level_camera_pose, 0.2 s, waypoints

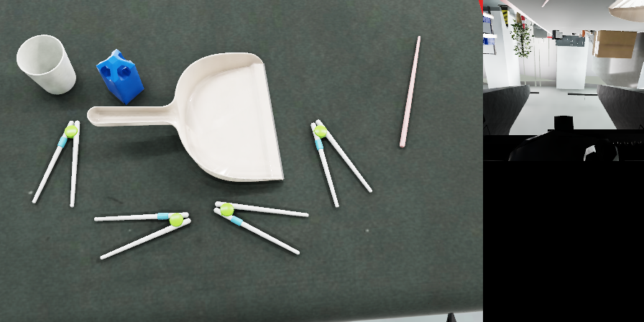R 267 505 3, -9 8 99, -100 4 -9, 85. L -221 492 -37, -1 5 100, -100 0 -1, 85. Camera 707, 0 94 33, 100 0 0
R567626251491508599400504491085 L445623241499505600400500499085

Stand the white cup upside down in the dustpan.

R566626251490508599401502490085 L444623242
